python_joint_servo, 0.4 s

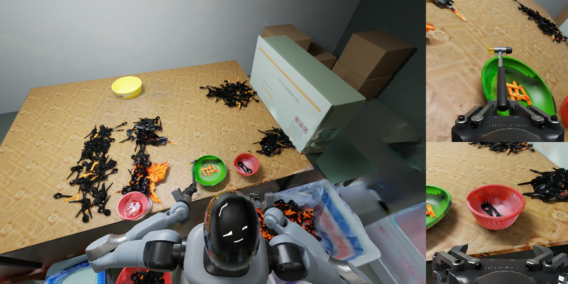R joints -79 32 12 136 64 -26 45, 418 -223 149, 79 9 -60, 13 -99 2, 103. L joints 61 -30 7 -134 -90 -9 -53, 436 181 144, 81 -12 -58, 21 -85 48, 18. Camera -101 44 1251, 63 2 -78, 4 -100 1
right.servo_j([-1.376, 0.559, 0.215, 2.372, 1.124, -0.460, 0.778])
right.gripper.move(0.103)
left.servo_j([1.070, -0.523, 0.125, -2.336, -1.572, -0.149, -0.929])
left.gripper.move(0.018)

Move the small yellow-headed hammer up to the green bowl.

left.servo_j([0.965, -0.645, 0.285, -2.040, -1.133, 0.035, -1.002])
left.gripper.move(0.000)
